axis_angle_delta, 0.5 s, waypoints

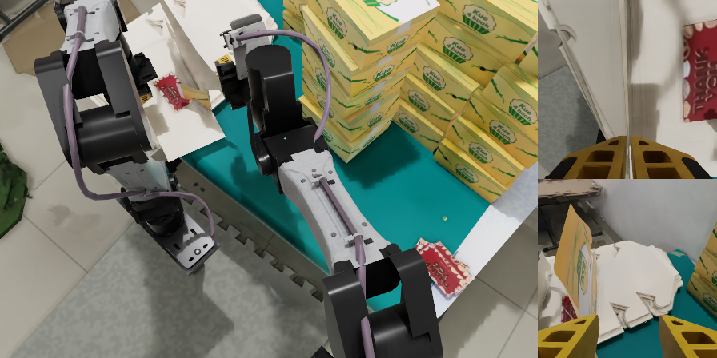R 245 265 251, 40 85 -35, 91 -41 4, 37. L 114 427 95, 3 -1 -100, 95 -31 3, 1. Camera -65 -103 879, 28 28 -92, 70 -71 0

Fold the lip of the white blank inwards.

right position: -4.1 4.6 -0.6; rotation: -0.08 -0.85 -0.53 2.4; gripper: 4.5
left position: 0.0 0.0 0.0; gripper: 0.0
